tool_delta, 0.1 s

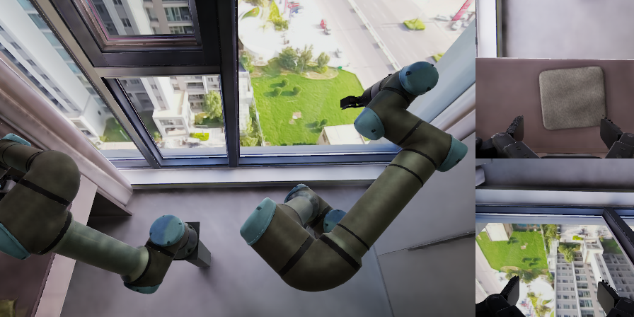R 414 659 576, 1 87 49, -100 1 1, 88. L -928 944 333, 0 100 0, 2 0 -100, 87. Camera 1106, -1 87 49, 100 2 0

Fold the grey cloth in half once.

L494486548500500495500
